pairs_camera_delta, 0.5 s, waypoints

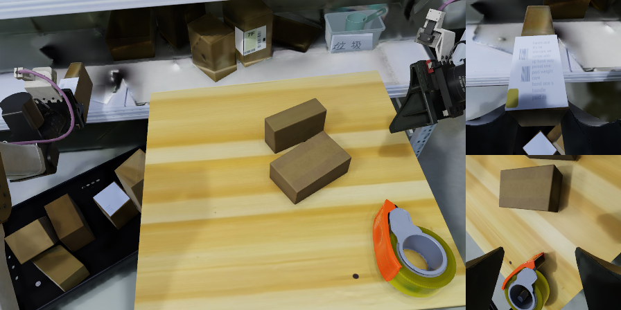R 309 -61 681, -66 20 73, 70 -18 69, 87. L -396 -118 934, 0 -67 74, 100 -5 -5, 44. Camera 794, -6 -59 -81

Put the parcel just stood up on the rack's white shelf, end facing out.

R: rotation rx=+0.0 ry=-0.1 rz=+0.0 grip=+1 | L: position x=-46 y=+17 z=+44 rotation rx=-0.4 ry=-1.8 rz=-2.7 grip=-44
